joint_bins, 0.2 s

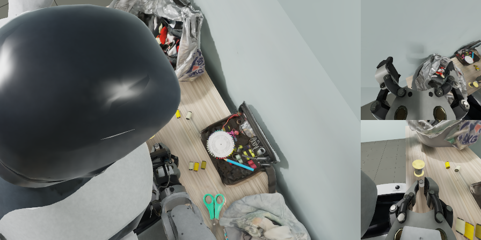R joints -37 -48 -31 -101 -53 11 -21, 166 44 26, 15 94 -32, 99 -15 0, 13. L joints 96 -73 -147 -118 15 -50 -72, 353 438 329, 88 -38 -30, -39 -92 1, 121. Camera 122 -185 1204, 12 22 -97, 88 -47 0

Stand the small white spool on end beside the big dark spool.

128 128 128 129 128 128 128 0 128 128 128 128 128 128 128 255
